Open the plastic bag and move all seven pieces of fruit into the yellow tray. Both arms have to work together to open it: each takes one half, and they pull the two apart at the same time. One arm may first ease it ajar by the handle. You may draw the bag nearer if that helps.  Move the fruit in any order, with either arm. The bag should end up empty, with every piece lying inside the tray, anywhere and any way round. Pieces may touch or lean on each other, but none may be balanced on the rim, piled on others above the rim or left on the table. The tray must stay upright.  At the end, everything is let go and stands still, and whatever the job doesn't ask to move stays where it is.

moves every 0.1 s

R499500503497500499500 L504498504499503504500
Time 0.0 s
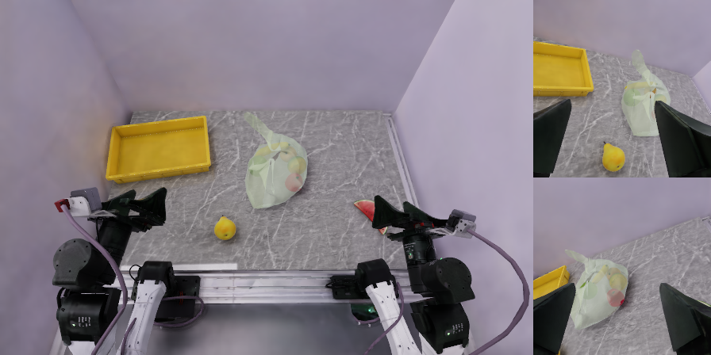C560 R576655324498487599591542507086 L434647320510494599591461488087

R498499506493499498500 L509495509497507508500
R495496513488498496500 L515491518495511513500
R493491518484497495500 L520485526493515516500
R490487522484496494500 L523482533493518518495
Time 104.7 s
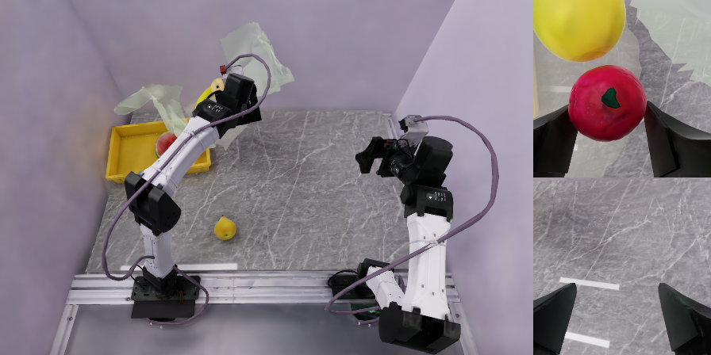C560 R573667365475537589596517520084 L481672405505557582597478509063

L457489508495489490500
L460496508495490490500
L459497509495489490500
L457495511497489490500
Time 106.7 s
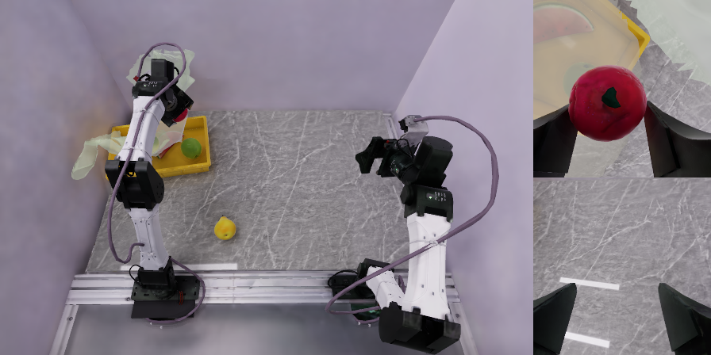C560 R573667365475537589596517520084 L424691419482579558566466567063

L478546486482493494500
L482545484482494494500
L483545483481494494500
L483543482482494494500
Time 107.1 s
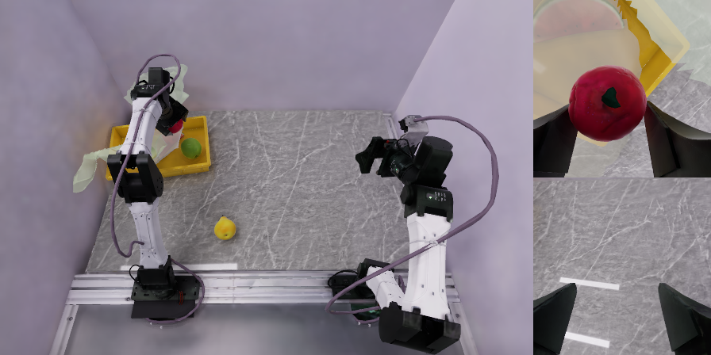C560 R573667365475537589596517520084 L418704417481587545560474576063

L482542482483493493500
L481542481483492493500
L483542479483492493500
L484550478482492493500
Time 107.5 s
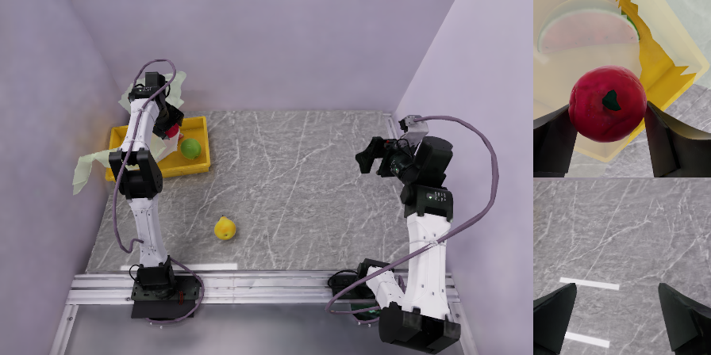C560 R573667365475537589596517520084 L412712419480590539555477580064

L488553476483493493500
L491550476484495493500
L494545476486495494500
L496539477487496494500
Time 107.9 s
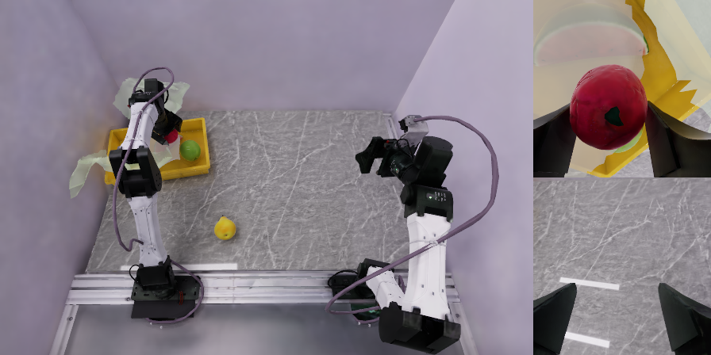C560 R573667365475537589596517520084 L410719418481592535553480582064

L497540476486496495500
L497540474486496494500
L497541473486496495500
L497544473485496494500
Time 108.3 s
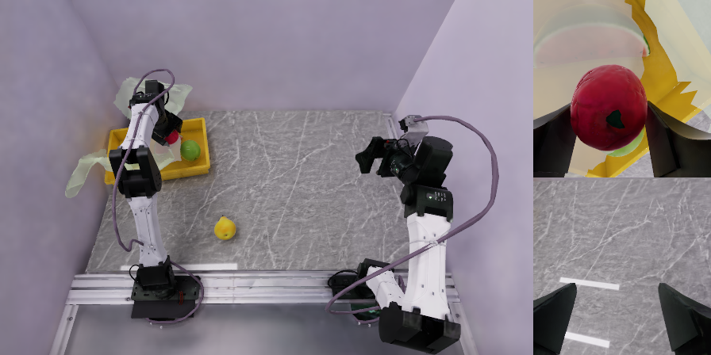C560 R573667365475537589596517520084 L410720418481592535553479582064

L497546472484496494500
L497549471483496494500
L497552470483496494500
L497552470483496494500
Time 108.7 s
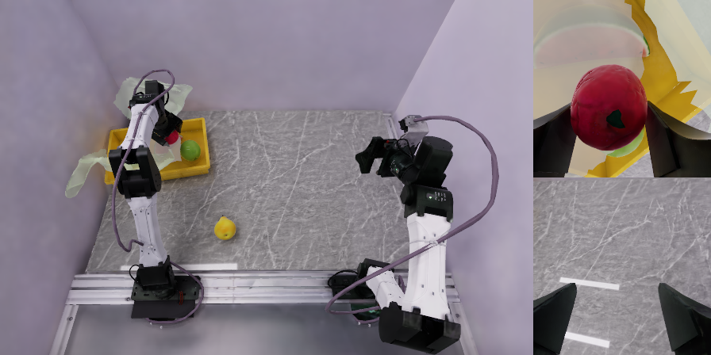C560 R573667365475537589596517520084 L410720418481591536553479582064

L497552470483496494517
L497552470482496494517
L497552469482497494514
L496554465480498496500
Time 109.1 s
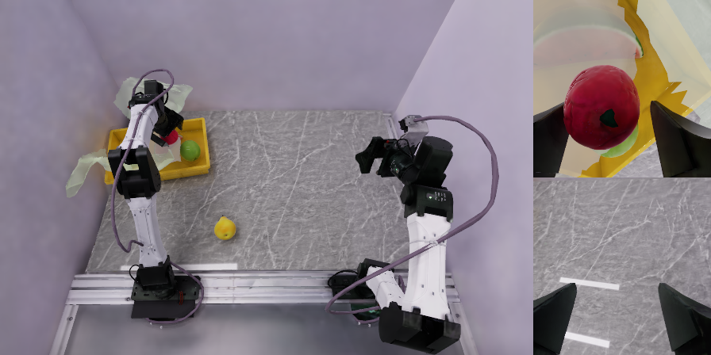C560 R573667365475537589596517520084 L410720420482591538551475582078

L496555465479498496500
L497554465479498496500
L496555465479498496500
L497554465479498496500
L496555465479498496500
L497554465479498496500
L497555465479498496500
L497555465479498496500
L497555465479498496500
L497555465479498496500
L497555465479498496500
L497554465479498496500
L497554465479498496500
L497555465479498496500
L497555465479498496500
L497555465479498496500
L500500500500500500500
hold
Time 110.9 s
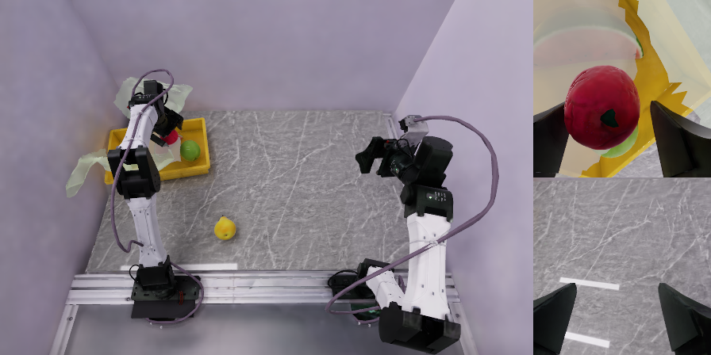C560 R573667365475537589596517520084 L410720420482591539551475582078

hold
L500503499
L501503498
L501503498
L501503498
L501503498
L501503498
R494492512504496500500 L501503498
R489484524508492501500 L501503498
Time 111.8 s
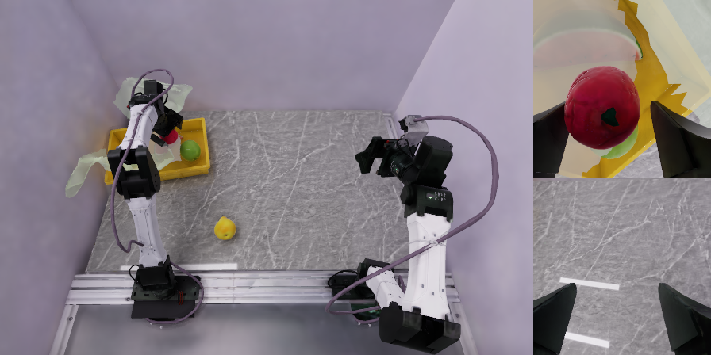C560 R573666365474536590596517521084 L410720420482590539551475582079

R489484524508492501500 L501503498
R483481530510489501500 L501503498
R476478533512487501500 L501503498
R470472538514484502500 L500503498
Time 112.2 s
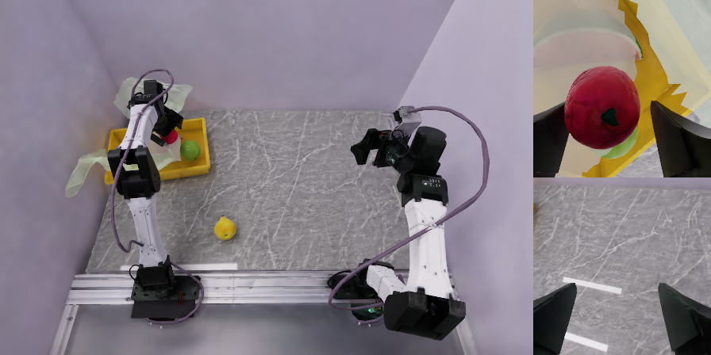C560 R570667374466533588594517529084 L410720420482590539551475582079

R476472530513488502500 L500502498
R475474530513488503500 L500503498
R472477530513487503500 L500502498
R465477535513484503500 L500502498
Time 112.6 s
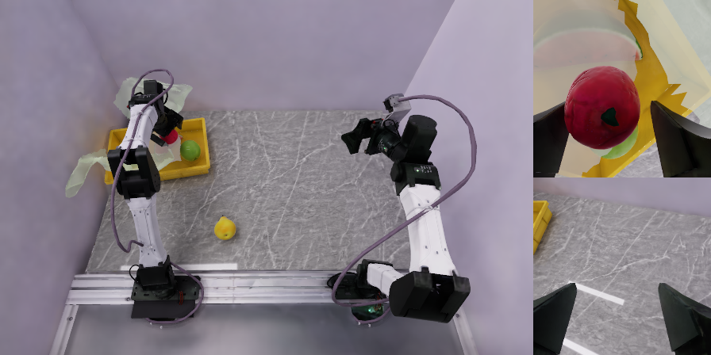C560 R563664383456526586590516541084 L410720420482590539551475582079

R472481528510487503500 L500502498
R471482526510487503500 L500502498
R468481524512486503500 L500502498
R460481529513483503500 L500502498
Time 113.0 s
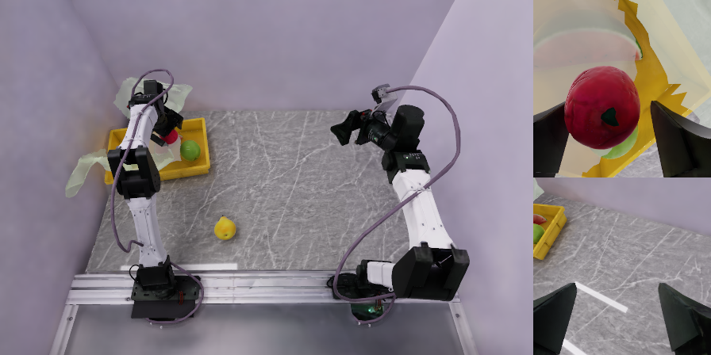C560 R555664392445520581584516552084 L410720420482590539551475582079

R468485523510486503500 L500502498
R467488521510487503500 L500502498
R465487519511486503500 L500502498
R457487522512484504500 L500502498
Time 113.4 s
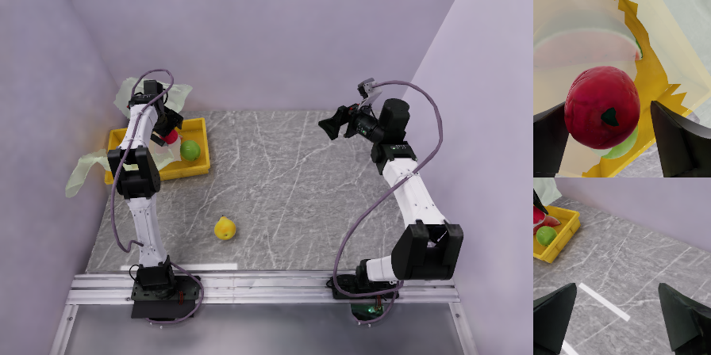C560 R545665399435515575576514563084 L410720420482590539551475582079

R452493523511482504500 L500502498
R453497521511482504500 L500502498
R452497518511482504500 L500502498
R465490511510486503500 L500502498
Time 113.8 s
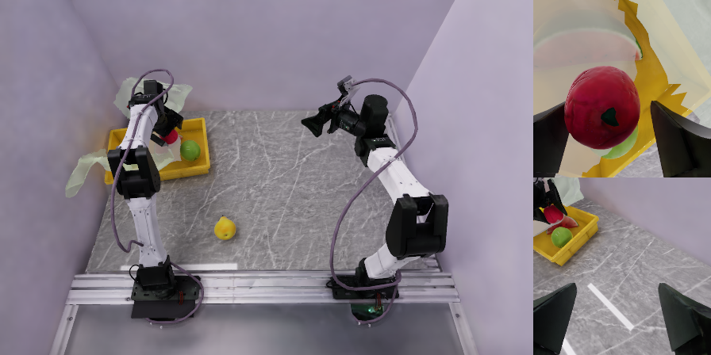C560 R532670406424510564565513575084 L410720420482590539551475582079

R464491508510487504500 L500502498
R463494506511486504500 L500502498
R455499508511484504500 L500502498
R463501506508487503500 L500502498
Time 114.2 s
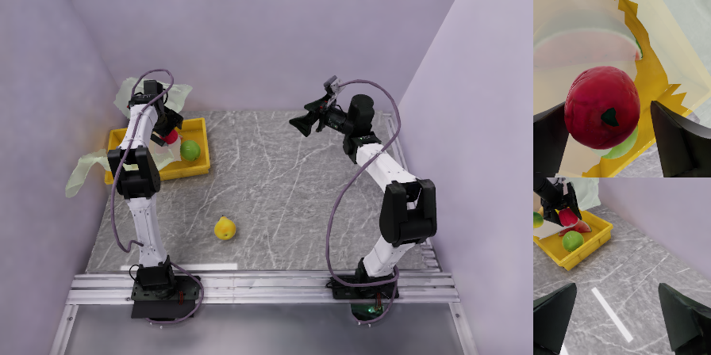C560 R522673408416504554555509583084 L410720420482590539551475582079

R464503503507487503500 L500502498
R464502500508487503500 L500502498
R457504500510485504500 L500502499
R463505499507487503500 L500502499
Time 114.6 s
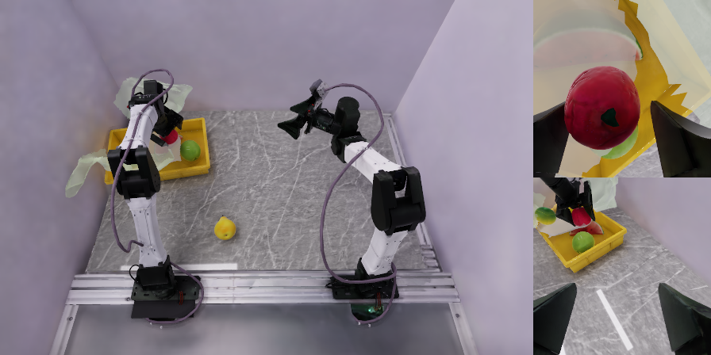C560 R512677409410500544544506589084 L410720420482590539551475582079

R464509496507487503500 L500502499
R465508495507487503500 L500502499
R460508494509485504500 L500502499
R466507495507488503500 L500502499
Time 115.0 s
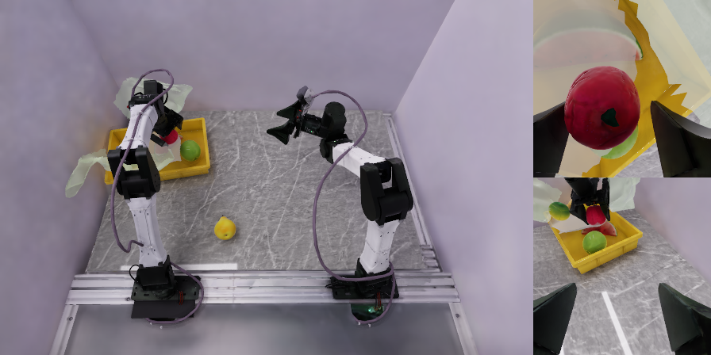C560 R502684408406496533533503594084 L410720420482590539551475582079

R466512491506488503500
R469511490506489502500 L500501499
R469511491506489503500
R470513491504489502500
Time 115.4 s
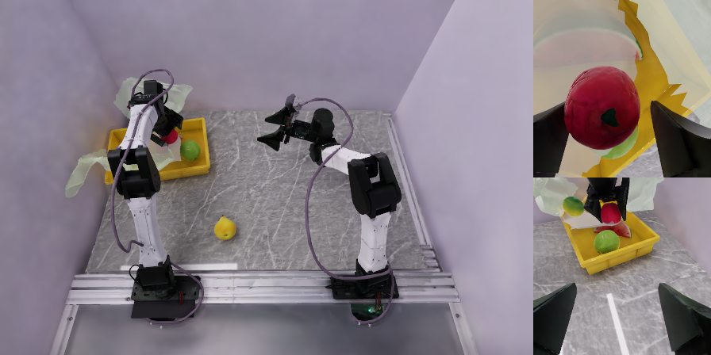C560 R494690405403494523523500597084 L410720420482590539551475582079

R478507493503492502500
R483504494502494501500
R487502495502495501500
R486503496501496501500
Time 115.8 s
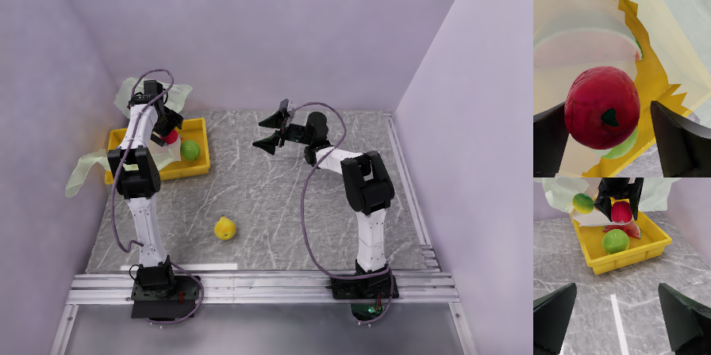C560 R490692404402493518518498598084 L410720420482590539551475582079

R486507496500496501500
R486509496499496501500
R488507496499497501500
R488505497500497500500
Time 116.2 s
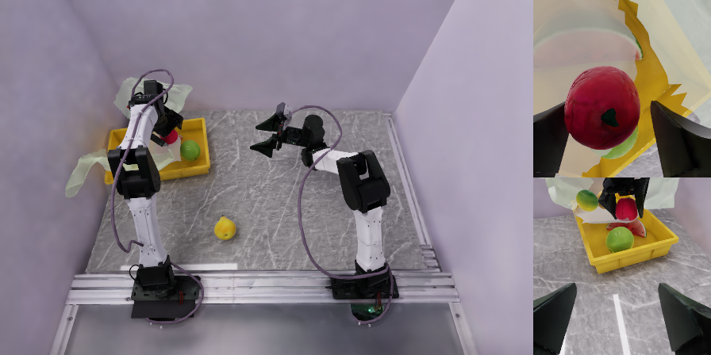C560 R488696403401493515515499599084 L410720420482590539551475582079

R488504497500497500500
R489503497
R491503498
R493502498
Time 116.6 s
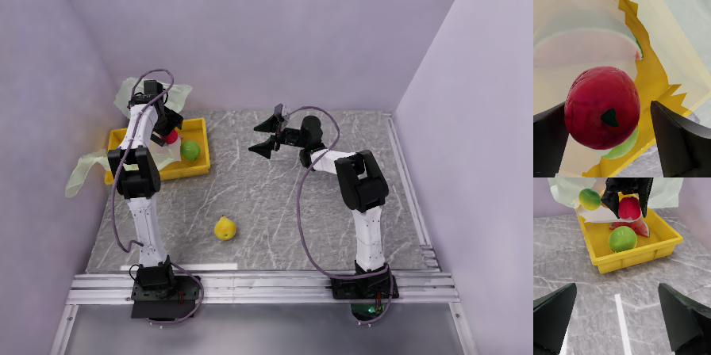C560 R486697402401494514514499599084 L410720420482590539551475582079

R494500499
R494500499
R495500499
R496500499
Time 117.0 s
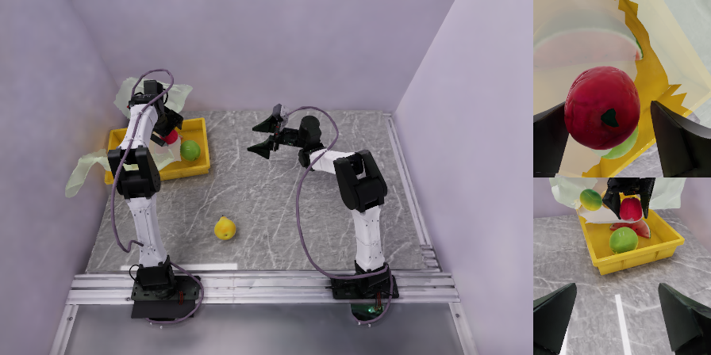C560 R485697402401493513513499599084 L410720420482590539551475582079

hold
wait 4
L496501500500501505500
L493501499499502510500
L492502498498504516500
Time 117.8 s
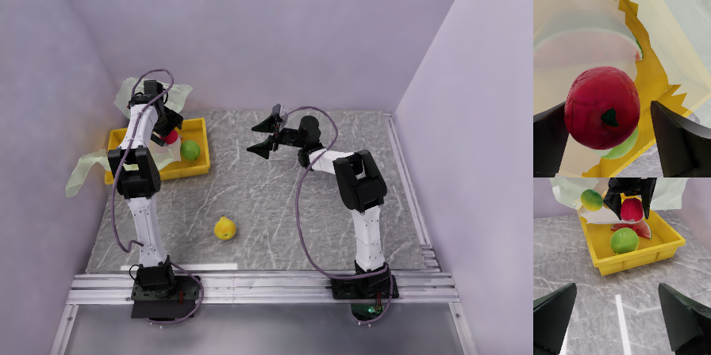C560 R484697402401493513513499599084 L409720420481590538552476582079

L491504497497505522500
L491505497497506524500
L490505496497506525500
L493506495497505519500
